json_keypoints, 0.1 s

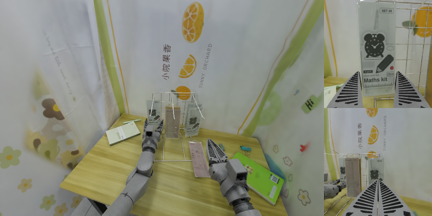R 449 -189 201, 99 11 0, 11 -99 0, 0. L 704 75 105, 100 -8 -3, -8 -100 1, 97. Base. Camera 50 28 673, 82 0 -58, 0 -100 0
{"right": {"points": [329.9, -203.2, 200.6, 448.0, -179.5, 200.9, 450.3, -199.4, 201.0]}, "left": {"points": [584.1, 84.6, 108.1, 699.1, 16.9, 105.3, 708.3, 133.2, 104.0]}, "base": [0.0, 0.0, 0.000]}

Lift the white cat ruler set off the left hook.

{"right": {"points": [330.1, -203.4, 200.5, 448.1, -179.7, 200.9, 450.4, -199.5, 201.0]}, "left": {"points": [577.2, 85.4, 107.1, 692.2, 19.4, 105.2, 701.4, 131.8, 103.6]}, "base": [-0.1, 0.3, -0.001]}
